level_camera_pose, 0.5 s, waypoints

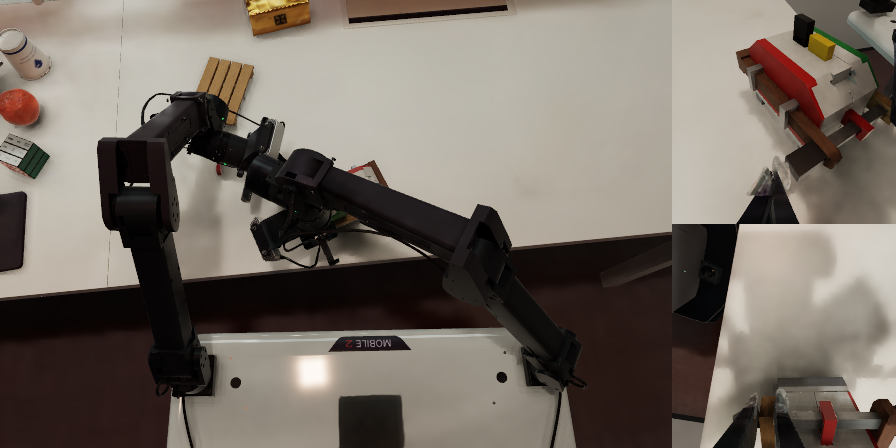R -42 835 276, 2 100 2, -41 -1 91, 9. L -84 840 394, 89 42 -16, -17 -1 -98, 1. Camera 902, 0 95 33, 100 1 0
R490709319502600502459499591009 L479710349589542484483499402001

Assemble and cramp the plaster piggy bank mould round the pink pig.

R490709319502600502459499591000 L477710351589543486484500401001
